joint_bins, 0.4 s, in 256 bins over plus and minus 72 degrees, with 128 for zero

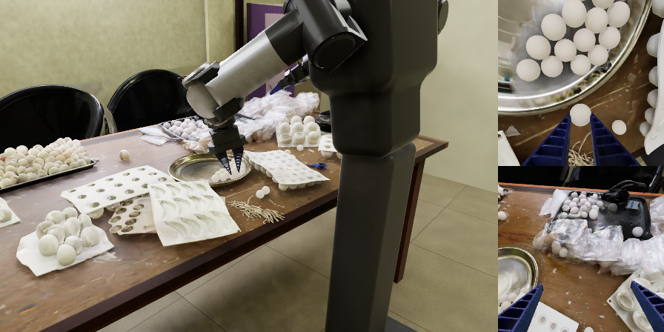R joints -12 -7 -7 -139 -13 86 -92, 446 -221 255, 83 11 -54, 14 -99 0, 103. L joints -52 36 -47 -82 66 88 74, 353 111 58, -12 -17 -98, -49 -85 21, 24. Camera -464 896 543, 64 -67 -38, -72 -69 0

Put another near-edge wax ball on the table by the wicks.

128 128 128 128 128 128 128 255 147 136 123 101 118 122 114 42
